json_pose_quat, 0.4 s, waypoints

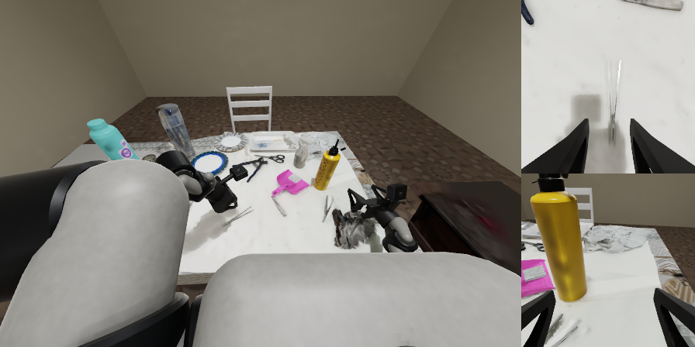R 409 -291 113, 98 18 -8, 18 -98 0, 90. L 368 164 107, 25 -33 -91, -81 -59 -1, 36. Base. Camera 66 61 557, 69 1 -72, 0 -100 -1
{"right": {"position": [0.409, -0.291, 0.113], "rotation": [0.059, -0.732, -0.066, -0.676], "gripper": 0.090}, "left": {"position": [0.368, 0.164, 0.107], "rotation": [0.090, 0.871, -0.445, 0.191], "gripper": 0.036}, "base": [0.000, 0.000, 0.000]}

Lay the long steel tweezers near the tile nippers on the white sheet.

{"done": true}
